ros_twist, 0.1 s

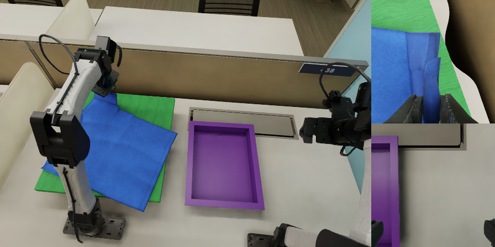R 275 -352 315, 46 1 -89, 2 -100 0, 81. L 456 365 209, 34 31 -89, 91 -34 23, 12. Camera -92 12 858, 55 3 -84, 10 -99 3

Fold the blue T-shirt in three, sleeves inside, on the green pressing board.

right_twist: {linear: {x: 0.000, y: 0.000, z: 0.000}, angular: {x: 0.00, y: 0.00, z: 0.00}}
right_gripper: {position: 0.081}
left_twist: {linear: {x: -0.090, y: 0.019, z: -0.035}, angular: {x: -0.19, y: -0.38, z: 0.05}}
left_gripper: {position: 0.000}
